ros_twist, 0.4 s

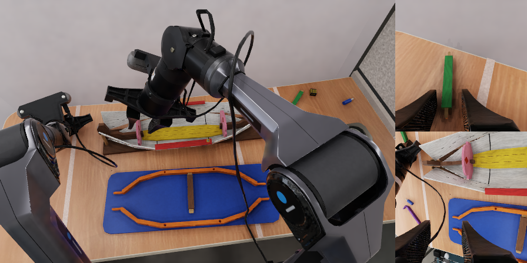R 306 78 193, 8 44 -89, -7 -89 -45, 34. L 463 328 17, 69 27 -67, 37 -93 0, 27. Camera -31 6 646, 56 -7 -83, -12 -99 0

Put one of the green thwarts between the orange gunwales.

right_twist: {linear: {x: 0.000, y: 0.000, z: 0.000}, angular: {x: 0.00, y: 0.00, z: 0.00}}
right_gripper: {position: 0.035}
left_twist: {linear: {x: 0.000, y: 0.001, z: -0.002}, angular: {x: 0.00, y: 0.00, z: 0.00}}
left_gripper: {position: 0.026}
